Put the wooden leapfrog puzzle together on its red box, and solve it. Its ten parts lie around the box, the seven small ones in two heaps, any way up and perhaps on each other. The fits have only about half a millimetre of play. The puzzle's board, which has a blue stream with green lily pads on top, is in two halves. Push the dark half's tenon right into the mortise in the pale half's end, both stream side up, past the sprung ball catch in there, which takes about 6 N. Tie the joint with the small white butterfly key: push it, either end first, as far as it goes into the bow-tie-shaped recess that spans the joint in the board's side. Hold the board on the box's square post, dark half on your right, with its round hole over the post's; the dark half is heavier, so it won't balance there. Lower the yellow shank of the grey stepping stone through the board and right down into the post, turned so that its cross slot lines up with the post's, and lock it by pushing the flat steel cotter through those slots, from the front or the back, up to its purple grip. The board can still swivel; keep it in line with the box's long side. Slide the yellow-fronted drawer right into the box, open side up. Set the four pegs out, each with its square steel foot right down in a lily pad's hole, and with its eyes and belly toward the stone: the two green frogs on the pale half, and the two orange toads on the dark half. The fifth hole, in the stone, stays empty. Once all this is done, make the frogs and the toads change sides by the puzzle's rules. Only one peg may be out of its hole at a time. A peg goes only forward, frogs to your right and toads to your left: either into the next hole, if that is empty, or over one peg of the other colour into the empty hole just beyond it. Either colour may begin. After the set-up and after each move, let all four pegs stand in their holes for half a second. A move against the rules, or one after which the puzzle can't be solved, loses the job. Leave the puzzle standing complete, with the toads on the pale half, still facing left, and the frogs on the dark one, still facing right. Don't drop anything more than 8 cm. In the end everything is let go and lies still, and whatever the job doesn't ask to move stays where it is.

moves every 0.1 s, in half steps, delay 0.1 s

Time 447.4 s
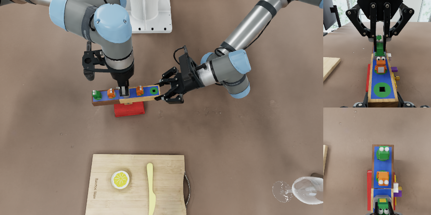C567 R475668334496600500487500599019 L500678337415551488488502599049

R498496500500500500525
R500496500500500500509
hold
hold
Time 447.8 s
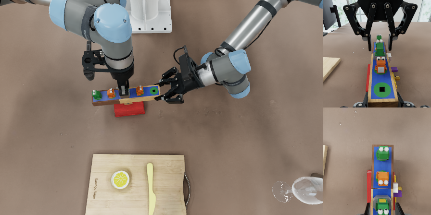C567 R475668334496600500487500599047 L500678337415551488488502599049

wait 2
R526506501500500496500
R574520507503502488500
R600528512503504484500
R591526514503504486500
R565518513502502490500
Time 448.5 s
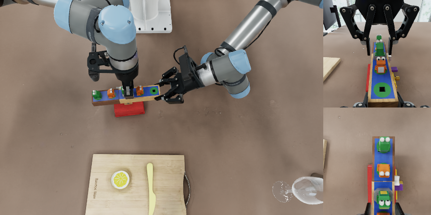C567 R483670335501600500488500599047 L500678337415551488488502599049

R540512508
R522506507
R512504505
R508504504
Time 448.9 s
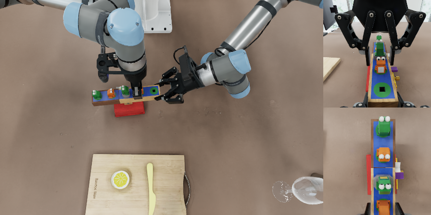C567 R487671335503600501488500599047 L500678337415551488488502599049

R506502504
R504502502
hold
hold
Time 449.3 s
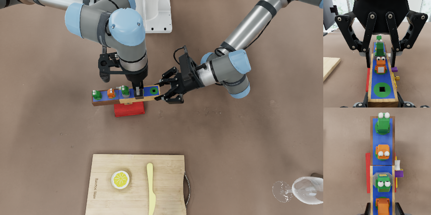C567 R488671336503600501488500599047 L500678337415551488488502599049

hold
hold
R498500500500500500460
R498500500500500500460
R498500500500500500460
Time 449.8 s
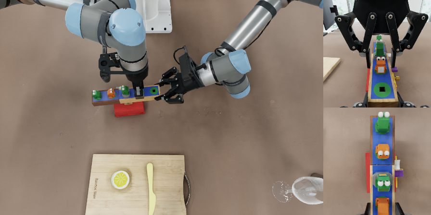C567 R488672336503600501488499599047 L500678337415551488488502599049

hold
R498500500500500500464
R498500500500500500479
R498500498500500500482
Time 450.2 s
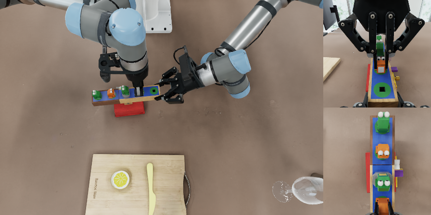C567 R488671336503600501488499599018 L500678337415551488488502599049

R498500498500500500482
R498500498500500500482
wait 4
R498492500
R500484500
R500470500
R500456500
R502462500
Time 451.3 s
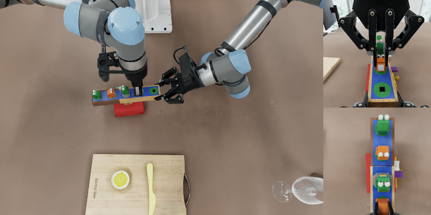C567 R487670336503600501488499599018 L500678337415551488488502599049

R504468500
R506480502
R506488502
R506492502
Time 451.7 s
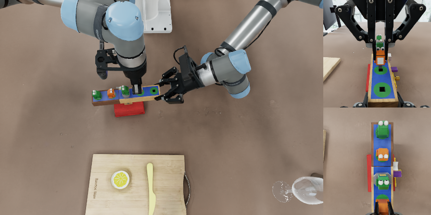C567 R487667336503600501488499599018 L500678337415551488488502599049

R506494502
R506494502
R504496502
hold
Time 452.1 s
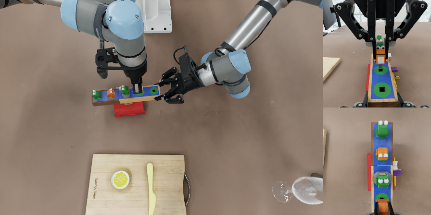C567 R487666336503600501488499599018 L500678337415551488488502599049

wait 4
R526504503500500504490
R574502509500500506490
R598502512500500510490
R586502512500502508490
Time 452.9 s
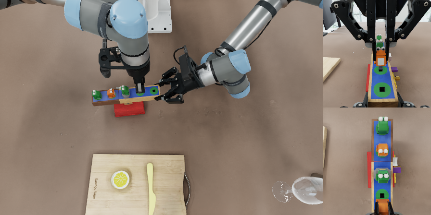C567 R492665336502600501488499599018 L500678337415551488488502599049

R562500509
R534500505
R516502505
R508502502
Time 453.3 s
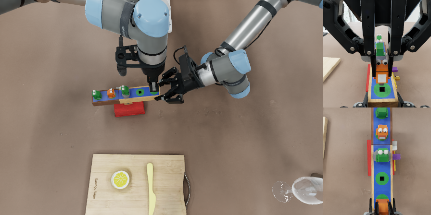C567 R499665337500600501489499599018 L500678337415551488488502599049

R504502502
hold
hold
hold
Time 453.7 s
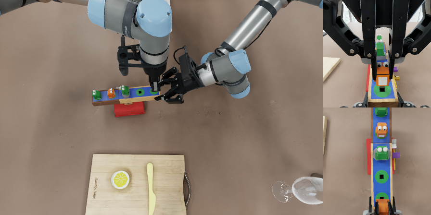C567 R500666338499600501489499599018 L500678337415551488488502599049

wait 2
R498502500
R498504500500498502490
R498506500
R498508500
R498508500500500504490
R500508500
R500506500
hold
